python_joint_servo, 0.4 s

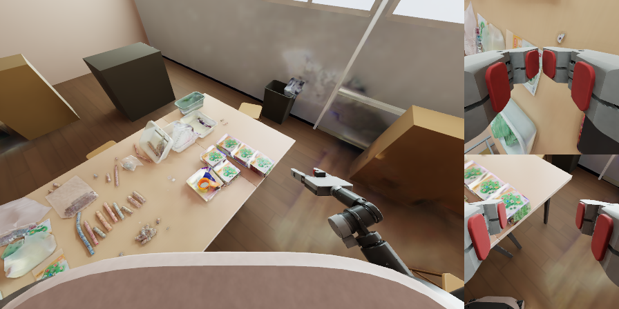R joints -108 92 -113 111 -28 -50 -155, 536 -398 326, 74 1 -67, 0 -100 -2, 105. L joints -69 -71 157 5 81 41 -140, 83 823 63, 30 64 -71, -31 -64 -71, 14. Torso joints 375. Base. Camera 80 -1 1066, 61 0 -79, 0 -100 0
right.servo_j([-1.890, 1.609, -1.970, 1.938, -0.483, -0.873, -2.703])
right.gripper.move(0.105)
left.servo_j([-1.211, -1.235, 2.734, 0.091, 1.410, 0.723, -2.442])
left.gripper.move(0.014)
torso.move(0.375)
base.move(0.000, 0.000, 0.000)

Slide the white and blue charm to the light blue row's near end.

right.servo_j([-1.890, 1.607, -1.975, 1.953, -0.481, -0.891, -2.706])
left.servo_j([-1.211, -1.231, 2.813, 0.100, 1.343, 0.712, -2.458])
left.gripper.move(0.012)
torso.move(0.372)
base.move(0.000, 0.000, 0.001)
